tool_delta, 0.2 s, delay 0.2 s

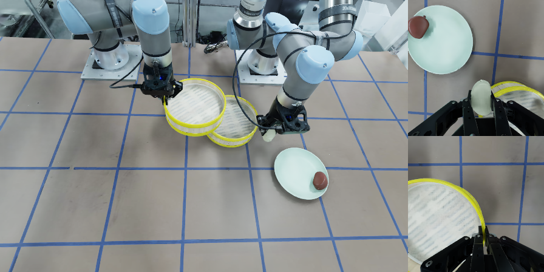R -103 556 455, 0 100 0, -100 0 -3, 8. L 268 600 369, 0 100 -1, -99 0 -10, 37. Camera 708, 5 87 50, 100 -6 0

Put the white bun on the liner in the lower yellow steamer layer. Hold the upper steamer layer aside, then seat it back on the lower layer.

R499533501500500500493 L476525498500500500499
